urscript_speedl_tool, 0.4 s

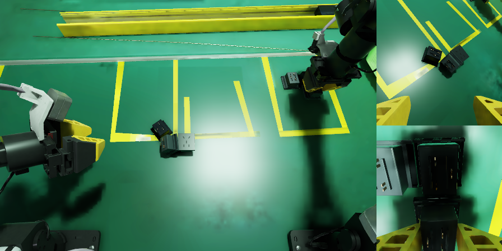R 345 515 333, -2 100 -2, 100 2 5, 28. L -189 406 150, 69 58 42, 70 -40 -59, 57. Camera 563, 0 92 39, 100 0 0

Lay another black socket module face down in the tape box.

speedl(in_tool([-0.001, 0.001, 0.000, 0.00, -0.01, 0.00]), a=5) # right
rq_move(255) # right
speedl(in_tool([0.000, -0.001, 0.001, 0.00, 0.00, 0.00]), a=5) # left
rq_move(99) # left
